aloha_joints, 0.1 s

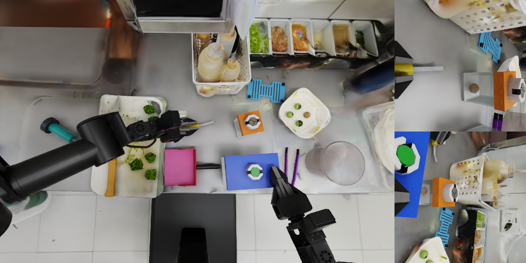R joints 69 -23 -11 -147 -18 11 1, 254 -237 137, 88 24 -41, 26 -97 0, 0. L joints -51 44 -91 -96 46 10 -15, 405 4 28, 19 -79 -59, -97 -24 1, 16. Camera 293 -6 707, 14 -1 -99, 0 -100 1
[-0.898, 0.770, -1.588, -1.671, 0.802, 0.180, -0.266, 0.15, 1.196, -0.400, -0.185, -2.559, -0.313, 0.190, 0.026, 0.00]

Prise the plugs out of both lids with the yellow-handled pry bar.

[-0.921, 0.793, -1.576, -1.725, 0.819, 0.208, -0.254, 0.00, 1.197, -0.401, -0.188, -2.560, -0.316, 0.199, 0.025, 0.00]
